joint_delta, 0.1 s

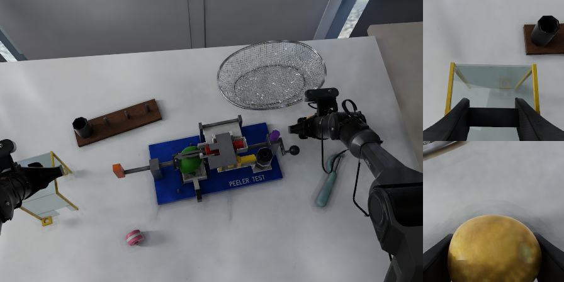R joints 1 124 -79 5 24 -6, 492 -295 26, 43 0 -90, 3 -100 1, 62. L joints 10 84 -52 -1 29 -4, 357 377 170, 55 15 -82, 25 -97 -1, 40. Camera 84 9 893, 41 -3 -91, -7 -100 0

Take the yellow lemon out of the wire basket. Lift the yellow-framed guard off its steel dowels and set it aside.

R499503498508490496489 L518530525470422540489
